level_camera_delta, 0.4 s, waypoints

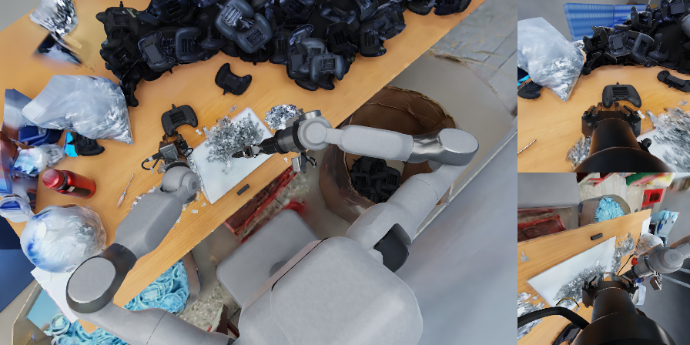R -73 1094 278, -78 63 -5, -57 -73 -38, 19. L -306 1163 375, -29 64 71, 93 0 37, 31. Camera 1906, 0 98 20, 100 0 0

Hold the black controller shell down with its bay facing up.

R482490514547460503496 L500500500500500500490
